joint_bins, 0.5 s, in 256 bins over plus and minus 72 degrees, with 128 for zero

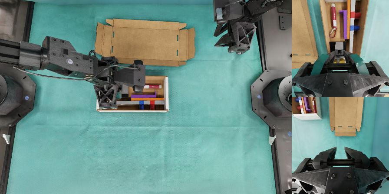R joints -44 -15 43 18 49 -55, 173 -228 110, 0 33 -95, 100 -1 0, 31. L joints 5 9 30 -2 40 5, 27 92 40, -1 -19 -98, -100 0 1, 28. Camera -130 9 684, 20 -2 -98, 1 -100 2

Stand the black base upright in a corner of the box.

128 128 128 128 128 128 108 128 128 128 128 128 128 0
